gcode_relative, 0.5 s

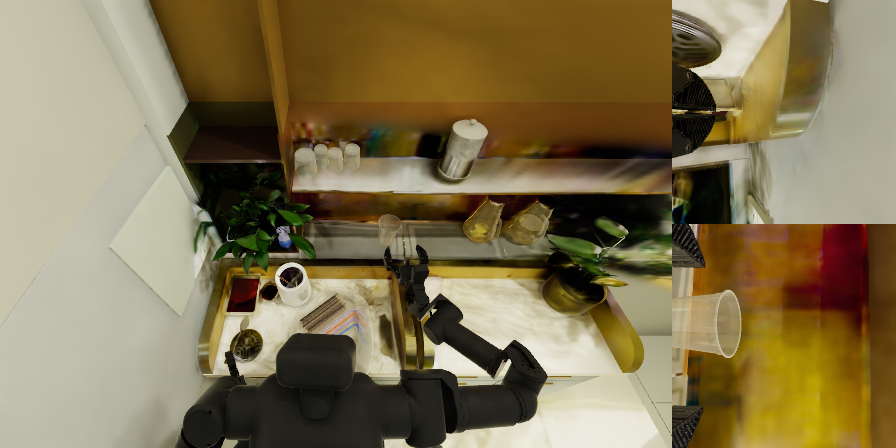R 569 -295 312, 100 9 1, 9 -100 0, 105. L 234 355 88, 88 47 -11, 14 -5 99, 2. Camera -99 -36 1255, 63 -1 -77, -1 -100 0

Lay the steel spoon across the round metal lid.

T2 G91 G1 X-20.2 Y-7.1 Z-30.4 A0.0 B0.3 C-0.2 S0.0
